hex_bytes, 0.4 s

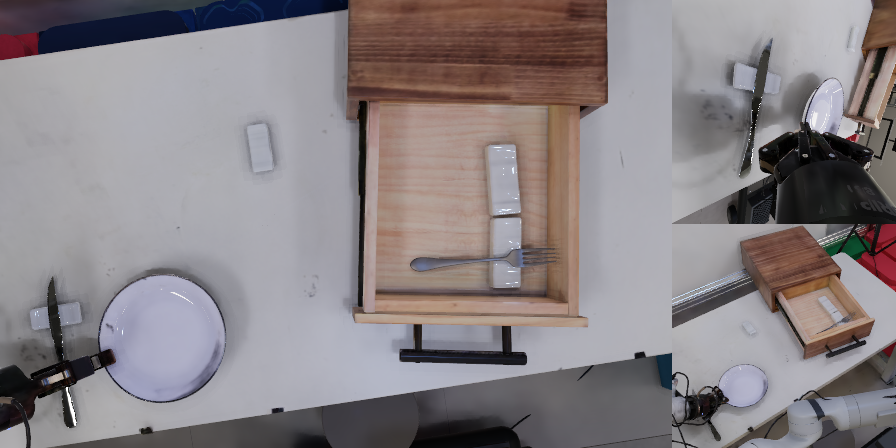R -331 947 -128, 65 71 26, 66 -70 26, 5. Camera 1003, 0 100 7, 100 0 0

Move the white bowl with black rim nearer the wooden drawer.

7EC6E086A8018317C1FFF
